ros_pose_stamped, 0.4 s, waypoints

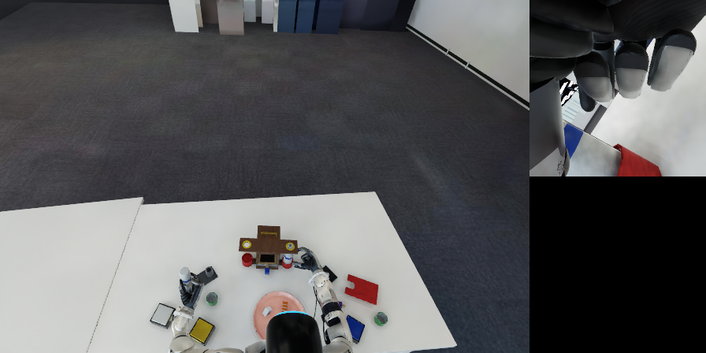R 409 -95 76, 28 86 -42, -95 30 -2, 43, tips -15 -70 126, -15 -125 125, -1 -82 78, 13 -84 73, 29 -89 66. L 319 328 90, 79 60 -11, 61 -79 -1, 33, tips 20 69 134, 18 114 133, 20 80 82, 32 83 74, 44 86 63. Camera -127 66 1125, 68 -3 -73, -1 -100 3
right_pose: {position: {x: 0.4086, y: -0.0950, z: 0.0758}, orientation: {x: -0.503, y: 0.676, z: 0.312, w: 0.439}}
right_gripper: {position: 0.0426}
right_thumb: {thumb_x: -0.0152, thumb_y: -0.0695, thumb_z: 0.1264}
right_index: {index_x: -0.0150, index_y: -0.1253, index_z: 0.1250}
right_middle: {middle_x: -0.0013, middle_y: -0.0822, middle_z: 0.0778}
right_ring: {ring_x: 0.0131, ring_y: -0.0843, ring_z: 0.0733}
right_little: {little_x: 0.0285, little_y: -0.0885, little_z: 0.0664}
left_pose: {position: {x: 0.3193, y: 0.3275, z: 0.0904}, orientation: {x: -0.706, y: -0.235, z: -0.631, w: 0.218}}
left_gripper: {position: 0.0328}
left_thumb: {thumb_x: 0.0200, thumb_y: 0.0686, thumb_z: 0.1338}
left_index: {index_x: 0.0180, index_y: 0.1141, index_z: 0.1332}
left_middle: {middle_x: 0.0195, middle_y: 0.0801, middle_z: 0.0825}
left_ring: {ring_x: 0.0322, ring_y: 0.0826, ring_z: 0.0745}
left_little: {little_x: 0.0443, little_y: 0.0855, little_z: 0.0631}

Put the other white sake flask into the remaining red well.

right_pose: {position: {x: 0.4086, y: -0.0950, z: 0.0758}, orientation: {x: -0.502, y: 0.676, z: 0.313, w: 0.439}}
right_gripper: {position: 0.0469}
right_thumb: {thumb_x: -0.0151, thumb_y: -0.0698, thumb_z: 0.1264}
right_index: {index_x: -0.0149, index_y: -0.1252, index_z: 0.1250}
left_pose: {position: {x: 0.3238, y: 0.3258, z: 0.1646}, orientation: {x: -0.706, y: -0.272, z: -0.626, w: 0.191}}
left_gripper: {position: 0.0000}
left_index: {index_x: 0.0180, index_y: 0.1138, index_z: 0.1331}
